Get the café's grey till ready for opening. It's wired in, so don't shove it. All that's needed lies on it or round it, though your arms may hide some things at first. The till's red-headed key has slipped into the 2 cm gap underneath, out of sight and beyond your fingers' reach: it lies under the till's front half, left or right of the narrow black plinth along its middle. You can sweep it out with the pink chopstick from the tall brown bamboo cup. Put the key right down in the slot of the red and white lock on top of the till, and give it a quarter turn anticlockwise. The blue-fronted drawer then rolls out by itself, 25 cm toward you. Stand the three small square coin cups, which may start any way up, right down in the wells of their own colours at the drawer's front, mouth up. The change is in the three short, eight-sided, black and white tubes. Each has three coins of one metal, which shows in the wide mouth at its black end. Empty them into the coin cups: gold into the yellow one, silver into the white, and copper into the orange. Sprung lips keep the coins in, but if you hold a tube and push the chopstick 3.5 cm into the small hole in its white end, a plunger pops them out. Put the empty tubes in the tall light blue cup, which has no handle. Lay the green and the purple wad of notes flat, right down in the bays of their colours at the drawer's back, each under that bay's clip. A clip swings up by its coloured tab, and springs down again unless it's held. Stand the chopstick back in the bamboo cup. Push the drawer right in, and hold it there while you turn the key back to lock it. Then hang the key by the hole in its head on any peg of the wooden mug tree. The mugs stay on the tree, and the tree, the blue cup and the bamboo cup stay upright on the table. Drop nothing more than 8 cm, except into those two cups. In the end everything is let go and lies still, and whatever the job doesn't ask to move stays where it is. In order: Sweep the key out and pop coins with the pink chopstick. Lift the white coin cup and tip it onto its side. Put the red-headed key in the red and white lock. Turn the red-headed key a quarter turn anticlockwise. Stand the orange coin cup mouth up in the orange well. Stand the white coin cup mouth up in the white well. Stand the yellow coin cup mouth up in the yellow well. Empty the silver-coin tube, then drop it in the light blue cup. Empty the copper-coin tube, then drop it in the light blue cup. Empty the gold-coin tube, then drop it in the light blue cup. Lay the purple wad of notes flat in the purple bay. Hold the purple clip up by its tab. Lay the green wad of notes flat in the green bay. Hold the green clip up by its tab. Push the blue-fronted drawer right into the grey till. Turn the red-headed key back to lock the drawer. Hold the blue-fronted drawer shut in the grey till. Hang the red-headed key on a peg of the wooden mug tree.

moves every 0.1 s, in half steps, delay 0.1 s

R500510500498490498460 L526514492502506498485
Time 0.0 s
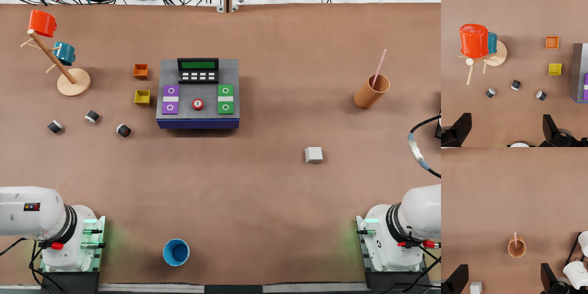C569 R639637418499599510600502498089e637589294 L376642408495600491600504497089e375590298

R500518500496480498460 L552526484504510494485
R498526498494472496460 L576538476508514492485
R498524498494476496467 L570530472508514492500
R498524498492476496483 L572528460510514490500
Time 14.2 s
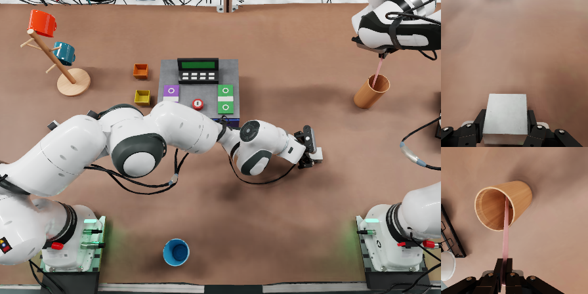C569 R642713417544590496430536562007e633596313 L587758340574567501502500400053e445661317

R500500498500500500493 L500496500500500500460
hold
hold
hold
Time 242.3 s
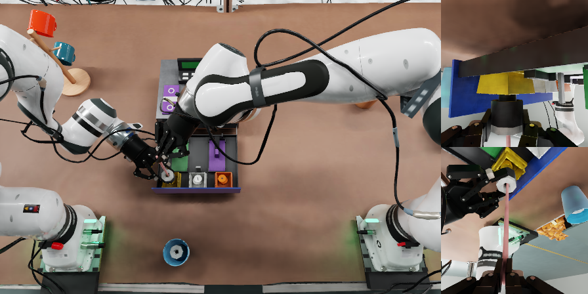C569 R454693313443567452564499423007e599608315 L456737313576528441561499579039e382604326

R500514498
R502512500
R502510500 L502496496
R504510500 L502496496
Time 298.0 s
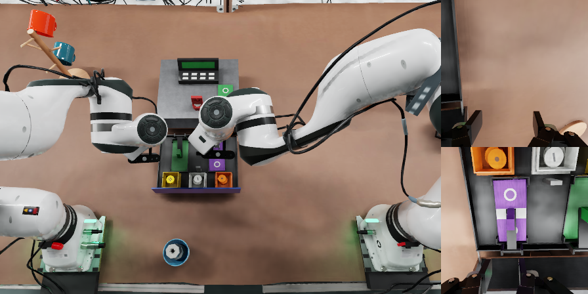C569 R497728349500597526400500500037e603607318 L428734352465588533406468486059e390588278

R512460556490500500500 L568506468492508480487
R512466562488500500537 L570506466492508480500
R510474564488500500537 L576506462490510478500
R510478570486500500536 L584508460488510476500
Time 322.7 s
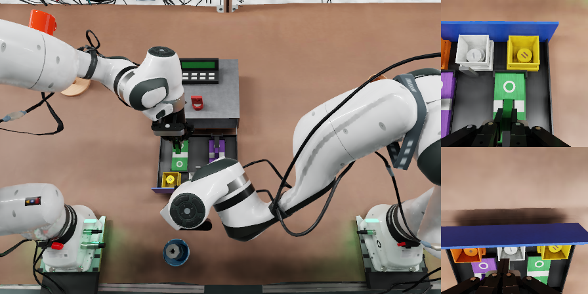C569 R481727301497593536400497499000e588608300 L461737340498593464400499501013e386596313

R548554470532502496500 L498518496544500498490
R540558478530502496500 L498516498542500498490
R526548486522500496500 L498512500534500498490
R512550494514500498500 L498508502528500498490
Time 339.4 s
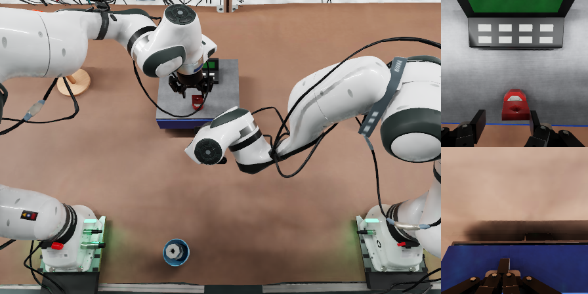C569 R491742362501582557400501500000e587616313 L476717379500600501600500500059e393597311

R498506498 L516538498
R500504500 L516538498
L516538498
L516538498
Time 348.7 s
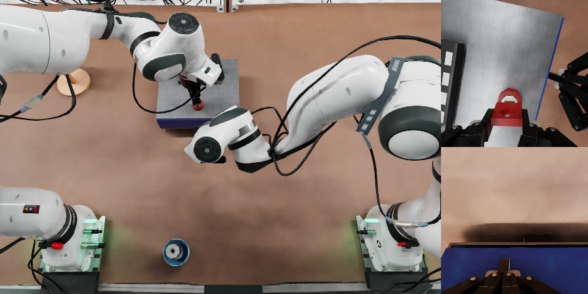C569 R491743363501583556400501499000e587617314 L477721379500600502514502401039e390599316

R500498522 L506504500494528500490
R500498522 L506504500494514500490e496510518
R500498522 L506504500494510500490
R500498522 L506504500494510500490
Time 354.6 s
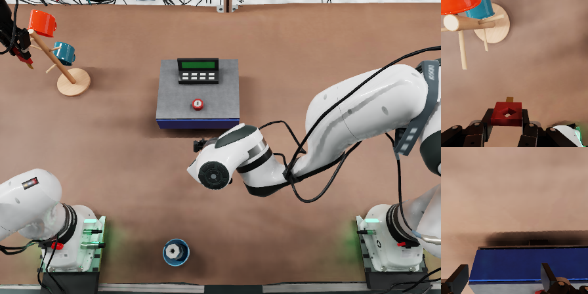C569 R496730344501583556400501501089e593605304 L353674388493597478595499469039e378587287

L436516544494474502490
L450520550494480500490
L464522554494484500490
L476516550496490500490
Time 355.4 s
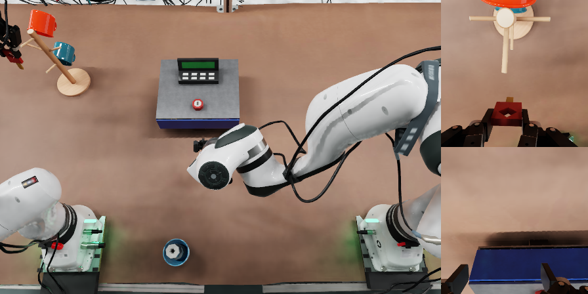C569 R496730344501583556400501501089e593605304 L342679392496596474599501487039e371589296

L498512550
L500514550
L500514550
L500512548
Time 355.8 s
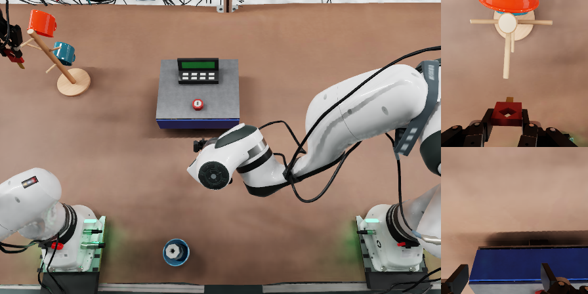C569 R496730344501583556400501501089e593605304 L342680393496596473599501488039e369590297

L500508546
L500504542
L498504540
L498502540
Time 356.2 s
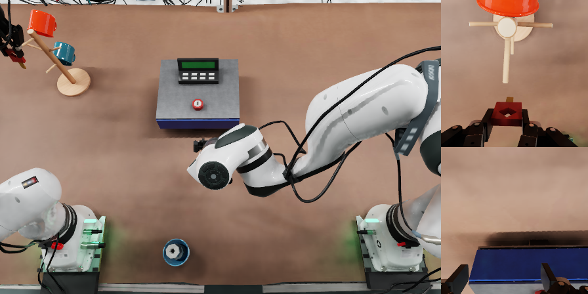C569 R496730344501583556400501501089e593605304 L342681394496596473599501488039e368590299

L500504536
L498504528
L498502516
L496500506
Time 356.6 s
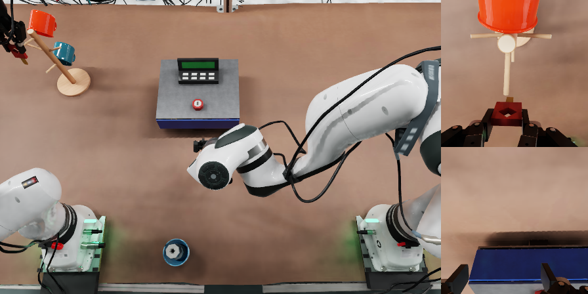C569 R496730344501583556400501501089e593605304 L342682399495596473599501486039e367591302

L498496498
L498494492
L500494490
L500494490
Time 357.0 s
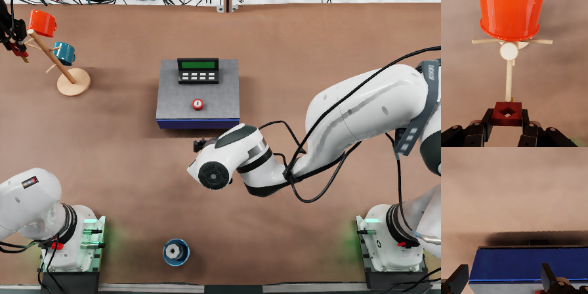C569 R496730344501583556400501501089e593605304 L342682400496596474599500486039e366592303

L500496490
L500496492
L500496492
L500496494
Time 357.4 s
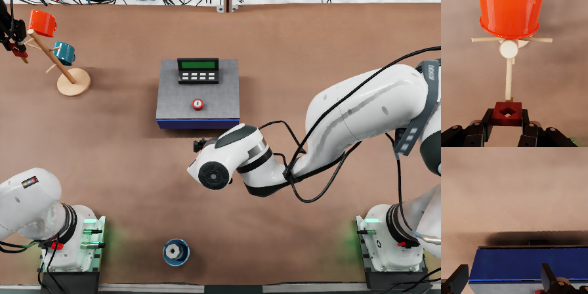C569 R495730344501583556400501501089e593605304 L342682400496596473599500486039e366592303

L500496494
L500496494
L500498494
L500502496
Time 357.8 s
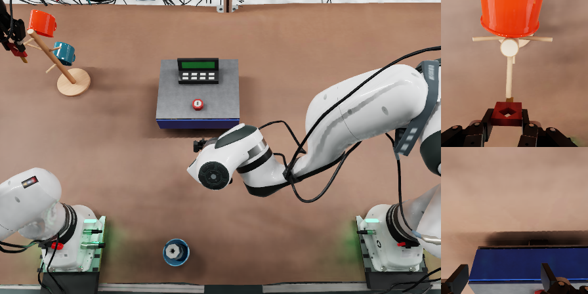C569 R495730344501583556400501501089e593605304 L342681399496596473599501487039e366592303

L502504496
L502504496
L500504498
hold
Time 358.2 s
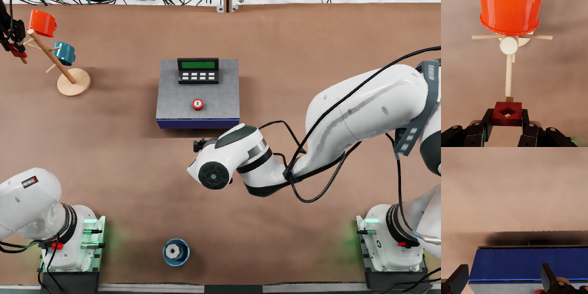C569 R495730344501583556400501501089e593605304 L342681399496596473599501487039e366592303

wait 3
L500502508
L502504510500502500490
L502506514498504500490
L502506516
L502508520
L500510524
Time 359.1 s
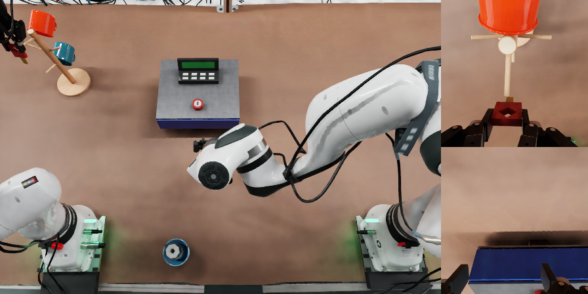C569 R495730344501583556400501501089e593605304 L342681399495596473599501486039e366592302

L500512526
L500514530
L500514530
L500514530
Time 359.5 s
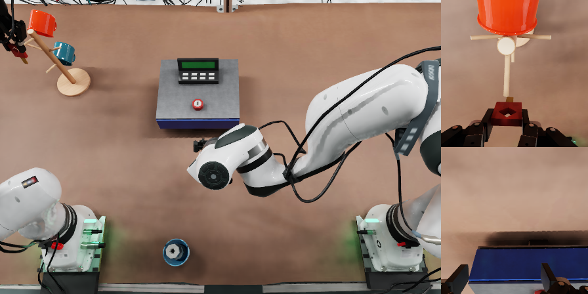C569 R495730344501583556400501501089e593605304 L342682399495596473599501485039e366592303

L500512530
L500510528
L502510524
L502508518
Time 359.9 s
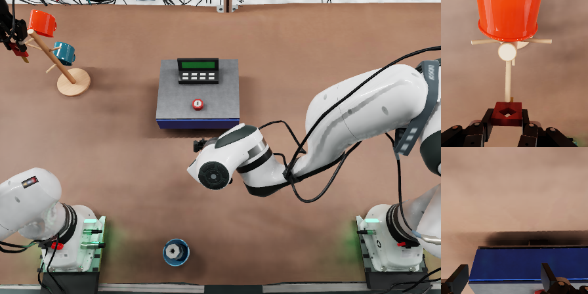C569 R495730344501583556400501501089e593605304 L342683401495596473599501485039e365592304

L502504508
hold
L500494492
L500492490
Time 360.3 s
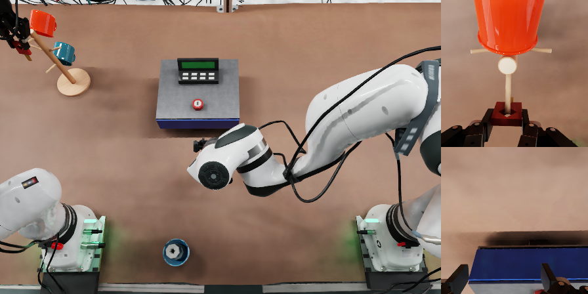C569 R495730344501583556400501501089e593605304 L343684404496596472599500485039e364594307

L500494492
L500496492
L500498494
L500498494
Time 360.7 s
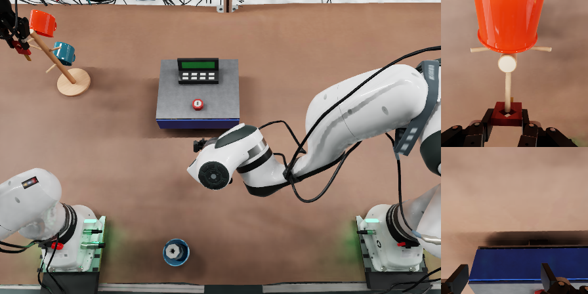C569 R495730344501583556400501501089e593605304 L343684403496596472599500485039e364594307

L498498494
L498498494
L498496494
L500498494
L500498494
L502500494
L500502496
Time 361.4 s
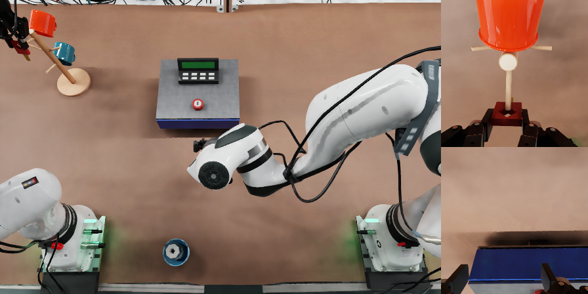C569 R495730344501583556400501501089e593605304 L342683403495596472599501485039e364594307

hold
hold
hold
hold
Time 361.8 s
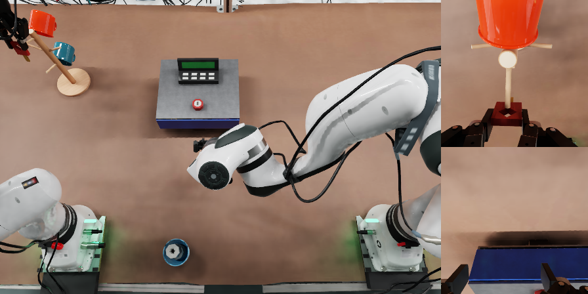C569 R495730344501583556400501501089e593605304 L342683402495596472599501485039e364593306

L502502506
L502502510
L504504514
L504506520
L504510524
L502512528
L502514532
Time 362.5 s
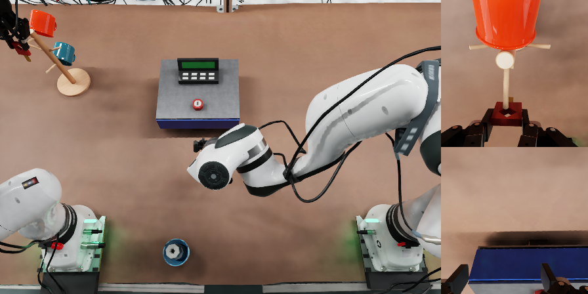C569 R495730344501583556400501501089e593605304 L343683402495596472599501484039e364593307

L500516536
L500516536
L500516534
L498514532
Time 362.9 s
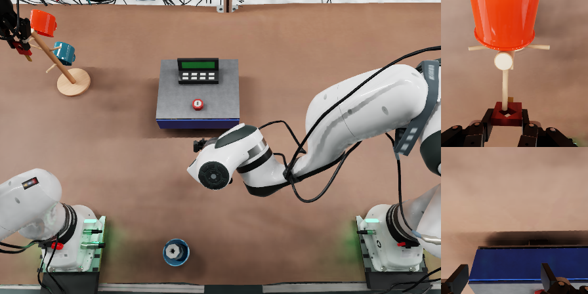C569 R495730344501583556400501501089e593605304 L344684403494596472599501484039e364594307

L498510532
L498510530
L498508530
L498508526
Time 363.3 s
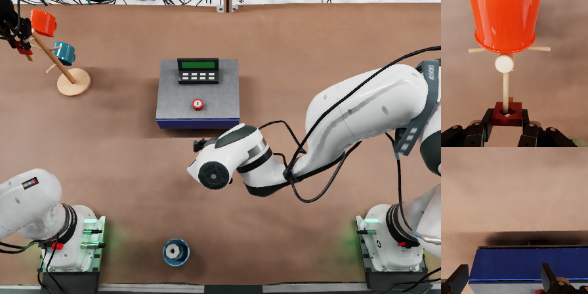C569 R495730344501583556400501501089e593605304 L343684404494596472599501484039e364594308

L500508520
L500504510
hold
L500496496
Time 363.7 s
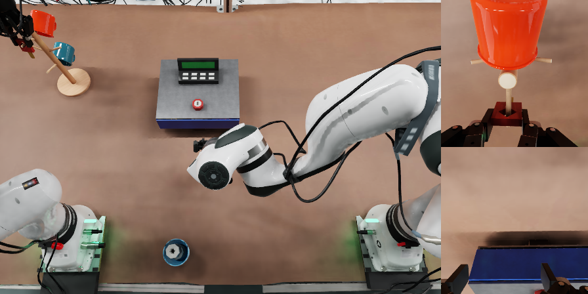C569 R495730344501583556400501501089e593605304 L343686408495596472599500485039e362596311

L500494492
L500494492
L500494492
L500494492
L500494492
L500494494
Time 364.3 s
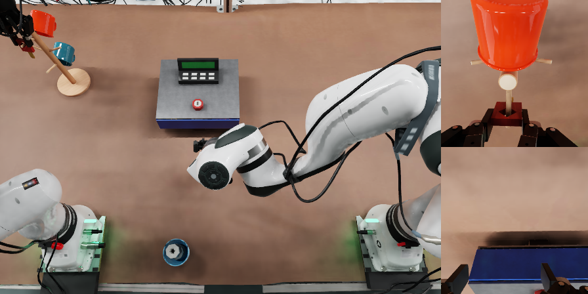C569 R495730344501583556400501501089e593605304 L343686408496596472599500485039e362596311

L500496494
L500496494
L500496496
L500498496
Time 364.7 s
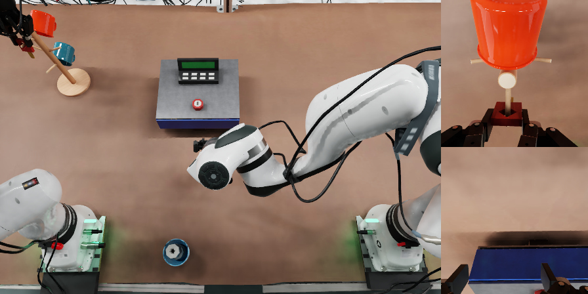C569 R495730344501583556400501501089e593605304 L343685407495596472599500485039e362596311

L500498496
L500500496
L500500496
L500502496
L500502496
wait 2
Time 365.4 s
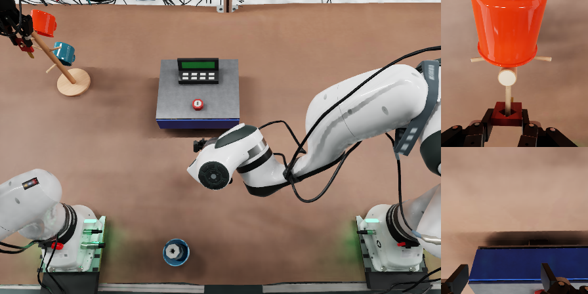C569 R495730344501583556400501501089e593605304 L343685407495596472599501485039e362596311

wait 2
L500504506
L502506512
L502508516
L504510522
L504514526
L504514528
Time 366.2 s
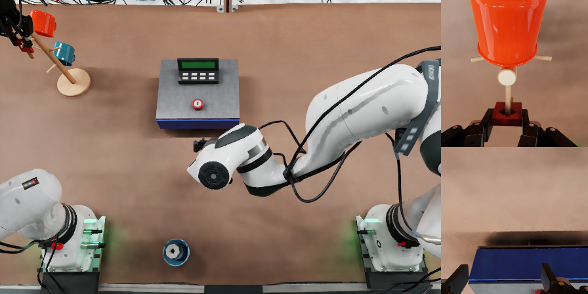C569 R495730344501583556400501501089e593605304 L343685407495596472599501485039e362595310

L504518534
L504520538
L504522542
L504520540
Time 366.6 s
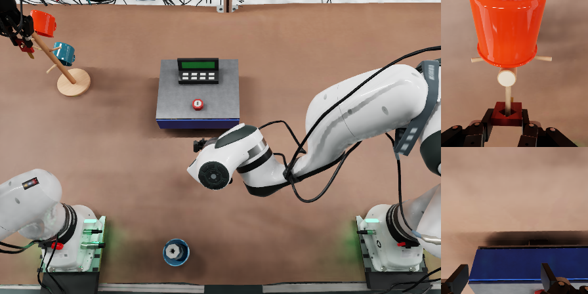C569 R495730344501583556400501501089e593605304 L344685407494596472599502485039e362596311

L504520538
L504518536
L504516534
L504516532
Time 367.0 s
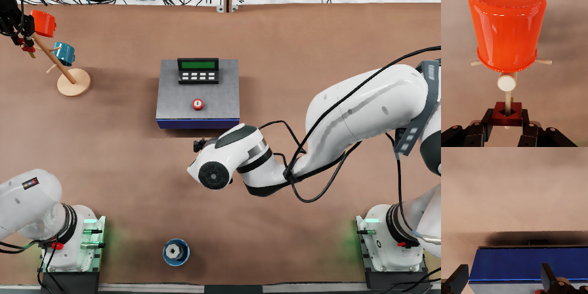C569 R496730344501583556400501501089e593605304 L344686408494596472599501485039e362596312

L504516530
L504514528
L502512522
L500506512
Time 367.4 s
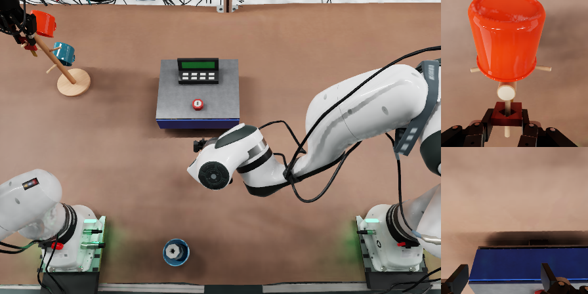C569 R496730344501583556400501501089e593605304 L344687411495596472599501485039e361598314

hold
L498496496
L498494492
L498494492
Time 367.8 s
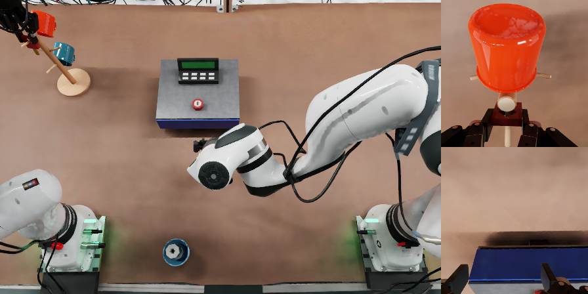C569 R496730344501583556400501501089e593605304 L344688413496596472599500485039e360599316

L498496490
L498496490
L498496490
L498496490
L500496492
L500496492
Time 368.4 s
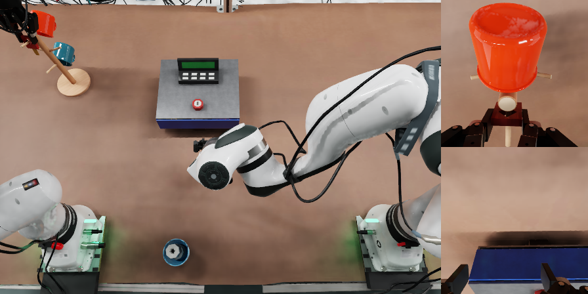C569 R496730344501583556400501501089e593605304 L344688413496596472599500485039e360599316

L500496494
L500498494
L500500496
hold
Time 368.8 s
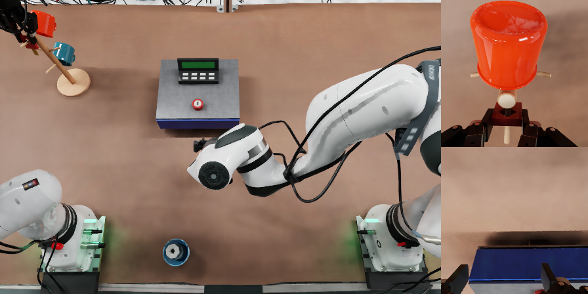C569 R496730344501583556400501501089e593605304 L344688412495596472599501485039e360599316

hold
hold
hold
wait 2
L502502502500502500534
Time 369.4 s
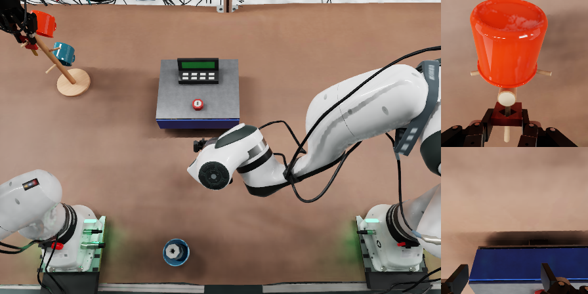C569 R496730344501583556400501501089e593605304 L344688412495596472599501485039e360598315

L502502502500502500534
L502502502500502500534
L500502502500502500525
L498502502500502500512
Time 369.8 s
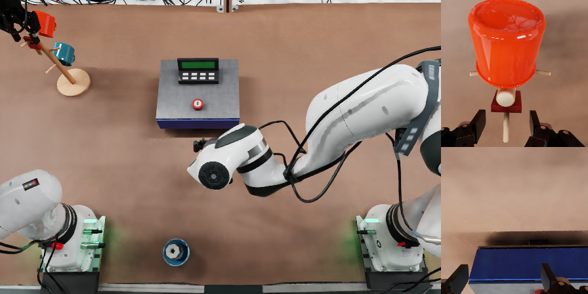C569 R496730344501583556400501501089e593605304 L344688412495596472599501485065e360598315

hold
hold
hold
hold
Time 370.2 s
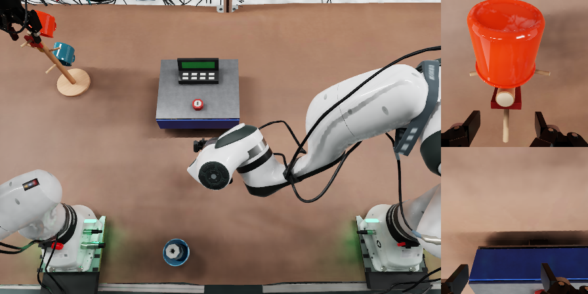C569 R496730344501583556400501501089e593605304 L344688412495596472599501484072e360598315

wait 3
L502474510
L504446518
L504414516500498498518
L504392512498498498518
L504372490498500498517
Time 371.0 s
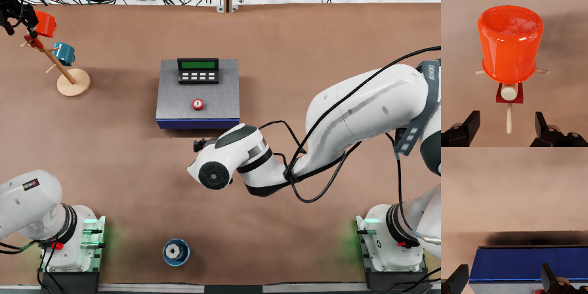C569 R496730344501583556400501501089e593605304 L344681413494596473599502484079e361598315

L502360468
L504396468
L508436476
L510474486
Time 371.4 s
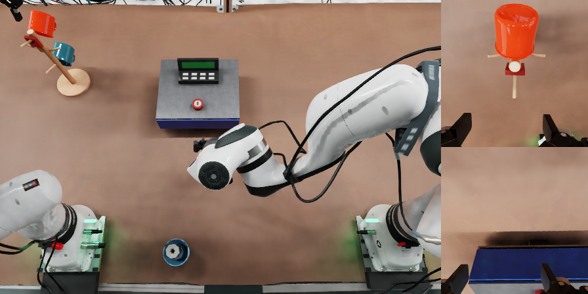C569 R496730344501583556400501501089e593605304 L343664411492596473599503484089e362597313

L510496492496498494500
L510502494496498492500
L510502496498498492500
L510502500498498492500
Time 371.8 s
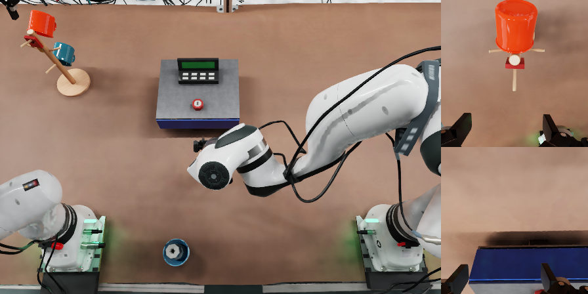C569 R496730344501583556400501501089e593605304 L343662409492596472599503484089e363596312

L506500502500498494500
L506500504
L504498506
L504498506
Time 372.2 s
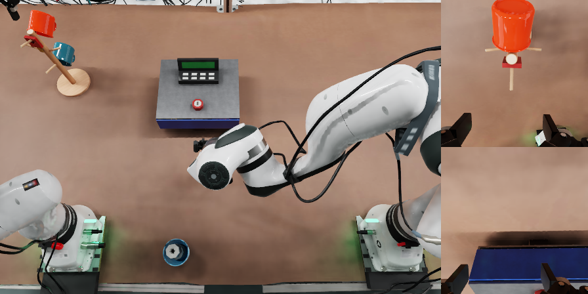C569 R496730344501583556400501501089e593605304 L343662409495596472599501484089e363596312

L502498506
L502498504
hold
hold
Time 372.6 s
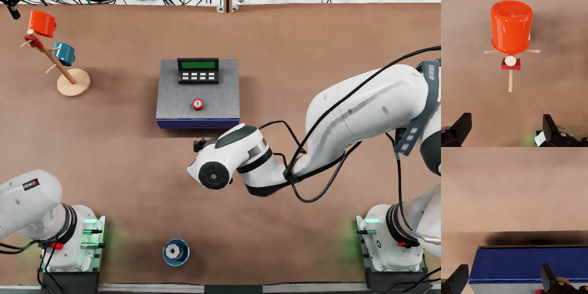C569 R496730344501583556400501501089e593605304 L344662409495596472599500484089e362596312

hold
hold
hold
hold
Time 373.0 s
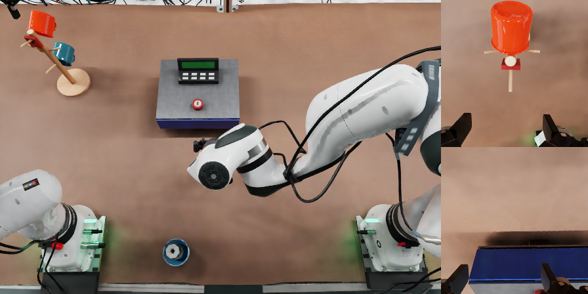C569 R496730344501583556400501501089e593605304 L344662410495596472599500484089e362597313

hold
hold
hold
hold
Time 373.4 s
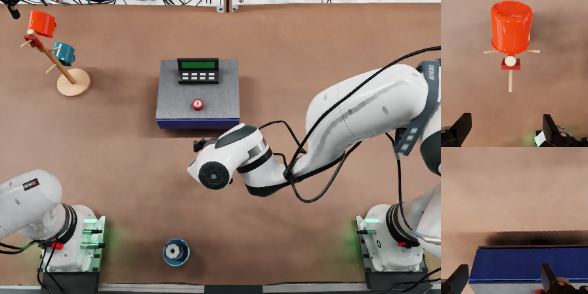C569 R496730344501583556400501501089e593605304 L344662410495596472599500484089e362597313

hold
hold
hold
hold
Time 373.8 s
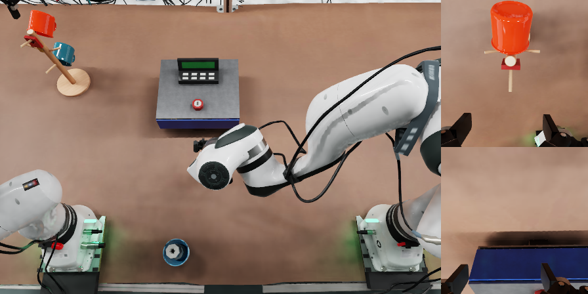C569 R496730344501583556400501501089e593605304 L344662410495596472599500484089e362597313

done
